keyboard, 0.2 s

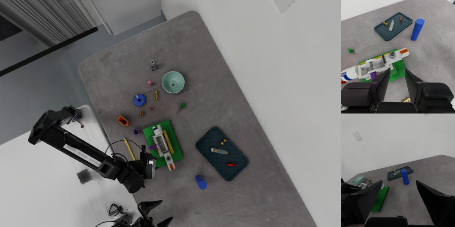R -24 757 -329, 85 12 52, 47 27 -84, 86. L -68 796 -141, 64 77 1, -2 3 -100, 34. Camera 936, 0 99 11, 100 0 0

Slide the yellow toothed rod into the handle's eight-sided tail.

L> a17 f5 s7 e8 j2 x1
